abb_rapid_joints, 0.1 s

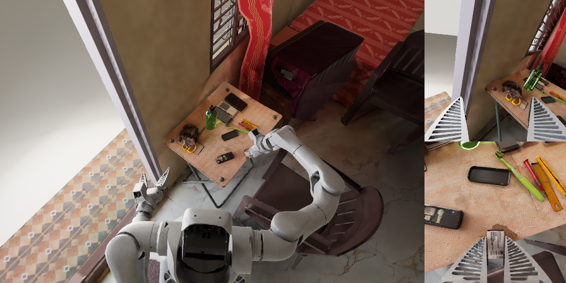R joints 13 -55 -73 -95 77 -66 -2, 572 -204 33, 27 21 -94, 60 -80 -1, 31. L joints 125 -17 -9 -164 -16 23 -12, 340 266 195, 93 1 -37, 13 -95 29, 119. Camera -123 -3 1322, 50 1 -86, 7 -100 3
T_ROB_R: MoveAbsJ [13.3,-55.1,-73.2,-94.8,77.1,-65.7,-2.4], vmax, fine, tool0;
T_ROB_R: g_MoveTo 31.1;
T_ROB_L: MoveAbsJ [125.5,-17.4,-8.6,-163.9,-16.1,23.1,-12.2], vmax, fine, tool0;
T_ROB_L: g_MoveTo 119.1;

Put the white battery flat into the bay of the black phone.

T_ROB_R: MoveAbsJ [18.2,-54.8,-76.9,-97.0,68.2,-66.3,9.6], vmax, fine, tool0;
T_ROB_R: g_MoveTo 27.1;
